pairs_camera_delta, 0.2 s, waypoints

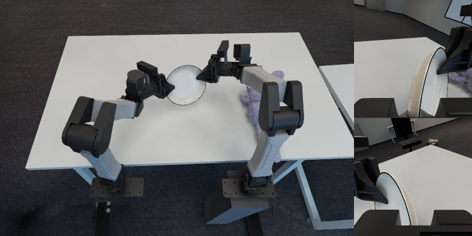R 95 -173 911, -92 -11 38, 35 -67 65, 10. L -25 -131 909, 71 -47 52, 70 42 -57, 14. Camera 846, 1 -51 -86

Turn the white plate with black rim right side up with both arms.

R: position x=+1 y=+6 z=-2 rotation rx=-7.4 ry=+1.9 rz=-3.1 grip=-10 | L: position x=+1 y=+11 z=-3 rotation rx=-9.8 ry=+2.5 rz=-4.1 grip=-14
